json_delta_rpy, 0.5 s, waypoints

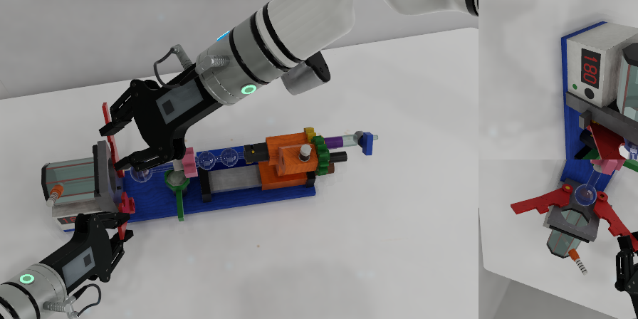R 398 138 287, -3 77 -64, -91 -28 -29, 34. L 370 172 122, 62 -50 -61, 70 1 71, 18. Camera 110 55 785, 45 -7 -89, -15 -99 0

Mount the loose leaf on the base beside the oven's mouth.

{"right": {"position": {"x": -0.2, "y": -0.1, "z": -0.1}}, "left": {"position": {"x": 0.8, "y": 14.4, "z": -1.0}, "rotation": {"roll": 0.2, "pitch": 0.0, "yaw": 0.1}, "grip": 0.00}}
